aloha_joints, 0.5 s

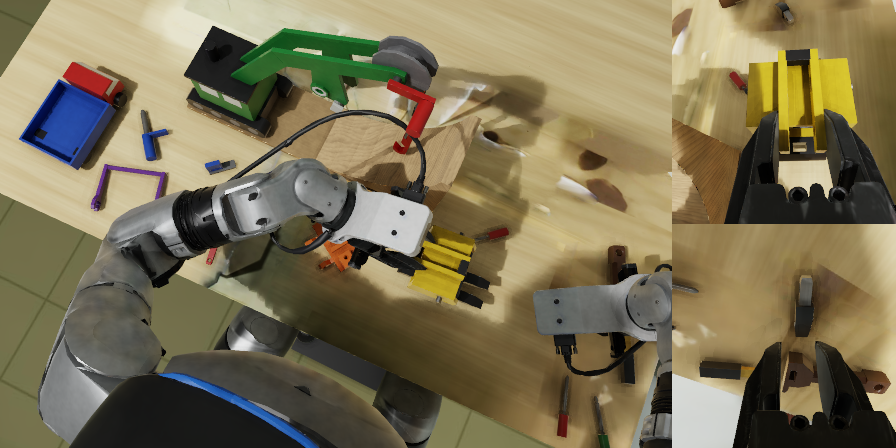R joints -43 -60 49 33 -18 -29 72, 271 -283 45, -2 0 -100, 88 47 -2, 23. L joints -33 32 -39 -19 -19 45 -45, 238 -54 106, 8 -84 -54, -100 -7 -4, 28. Camera 107 -5 712, 19 9 -98, 43 -90 0
[-0.582, 0.559, -0.677, -0.337, -0.325, 0.793, -0.792, 0.33, -0.753, -1.048, 0.853, 0.583, -0.319, -0.498, 1.259, 0.27]

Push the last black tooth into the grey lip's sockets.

[-0.582, 0.559, -0.677, -0.337, -0.325, 0.793, -0.792, 0.21, -0.740, -0.985, 0.882, 0.631, -0.392, -0.475, 1.175, 0.35]
